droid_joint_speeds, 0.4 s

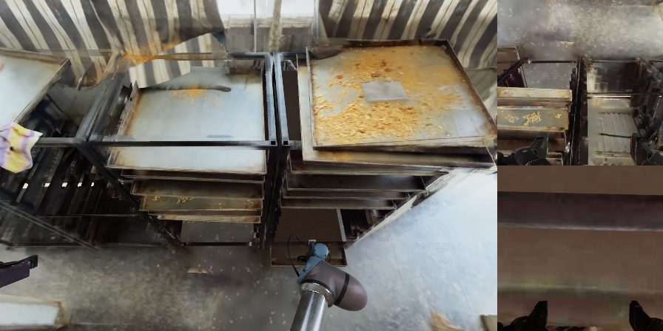R joints 61 25 50 -167 -89 -209, 586 -480 50, 3 0 -100, 1 -100 0, 88. L joints 71 -126 112 -104 -82 -15, 379 358 1128, 49 -2 -87, 3 100 -1, 88. Camera 266 -125 1674, 53 0 -85, 0 -100 -1

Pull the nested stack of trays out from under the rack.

[-0.09, -0.05, 0.33, -0.28, 0.00, -0.09, 0.00, 0.00, 0.00, 0.00, 0.00, 0.00, 0.00, 0.00]
